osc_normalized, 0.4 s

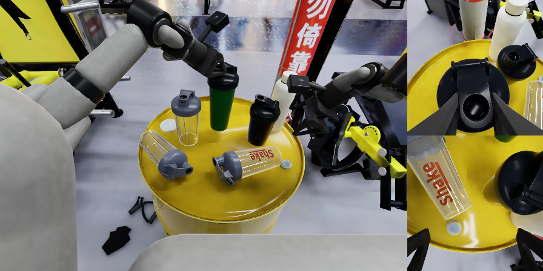R 484 -196 183, 22 44 -87, 98 -14 17, 89. L 599 13 271, 45 -63 -62, -82 -58 -1, 33. Base. Camera 63 59 545, 70 0 -71, 0 -100 1

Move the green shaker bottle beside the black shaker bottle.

[-0.091, 0.048, -0.126, -0.289, -0.042, 0.168, -1.00, -0.179, -0.077, -0.173, -0.004, 0.007, -0.136, 1.00, 0.000, 0.000, 0.000]
